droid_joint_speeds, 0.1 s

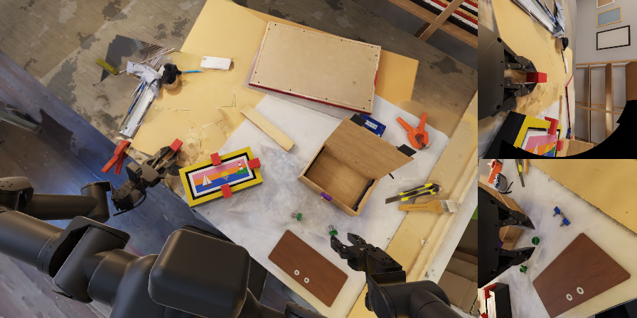R joints 2 -141 45 -141 81 1 -2, 275 -367 55, 34 18 -92, -47 88 0, 49. L joints 13 87 -53 -120 47 -40 35, 363 300 22, 93 -24 -28, -25 -97 0, 29. Camera 158 -38 957, 27 9 -96, 36 -93 1

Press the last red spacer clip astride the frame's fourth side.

[0.00, 0.00, 0.00, 0.00, 0.00, 0.00, 0.00, 0.55, 0.01, 0.23, -0.01, -0.21, 0.04, -0.03, 0.09, 1.00]
